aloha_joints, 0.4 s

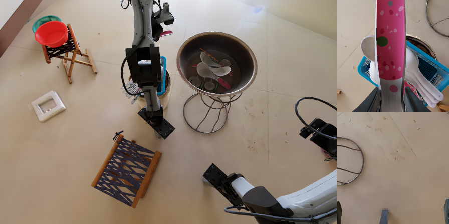R joints -14 76 97 -84 -5 -12, 270 -279 669, 45 -1 -89, 0 -100 1, 98. L joints 48 95 106 -87 10 62, 243 455 620, 27 6 -96, -24 -96 -13, 24. Camera -133 11 1169, 25 24 -94, 69 -72 0
[0.833, 1.665, 1.848, -1.524, 0.166, 1.079, 0.25, -0.238, 1.333, 1.690, -1.468, -0.093, -0.216, 1.00]

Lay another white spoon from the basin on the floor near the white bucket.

[1.207, 1.708, 1.733, -1.419, 0.178, 1.109, 0.07, -0.238, 1.333, 1.690, -1.468, -0.093, -0.216, 1.00]
